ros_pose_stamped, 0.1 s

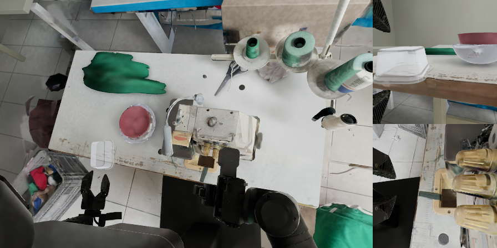R 82 -79 126, 0 43 -90, -12 -90 -42, 29. L 128 405 35, 98 10 -18, -18 -1 -98, 89. Camera 154 -211 858, 20 26 -94, 5 -96 -26
right_pose: {position: {x: 0.0822, y: -0.0794, z: 0.1259}, orientation: {x: -0.974, y: 0.056, z: 0.014, w: 0.219}}
right_gripper: {position: 0.0291}
left_pose: {position: {x: 0.1275, y: 0.4054, z: 0.0355}, orientation: {x: -0.568, y: 0.518, z: -0.427, w: 0.476}}
left_gripper: {position: 0.0892}

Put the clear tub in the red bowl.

right_pose: {position: {x: 0.0823, y: -0.0796, z: 0.1261}, orientation: {x: -0.974, y: 0.057, z: 0.014, w: 0.219}}
right_gripper: {position: 0.0298}
left_pose: {position: {x: 0.1549, y: 0.4071, z: 0.0258}, orientation: {x: -0.567, y: 0.516, z: -0.429, w: 0.477}}
left_gripper: {position: 0.0891}
